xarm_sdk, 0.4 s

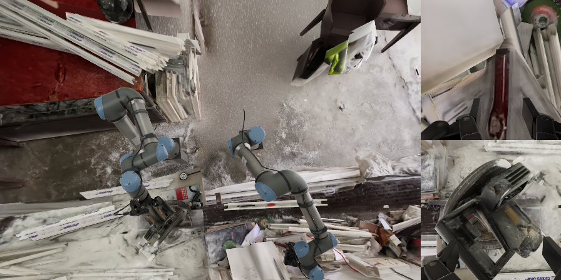R 376 -364 443, 51 1 -86, 2 -100 0, 88. L 748 407 115, -17 -16 -97, -93 35 10, 47. Camera 262 -31 1638, -18 2 -98, 11 99 0
right.set_servo_cartesian([376.3, -363.8, 443.0, -179.8, -30.4, 1.2])
right.set_gripper_position(850)
left.set_servo_cartesian([748.5, 406.6, 114.5, 173.9, -12.3, -109.1])
left.set_gripper_position(459)

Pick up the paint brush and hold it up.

left.set_servo_cartesian([749.0, 405.1, 94.0, 173.8, -12.3, -109.0])
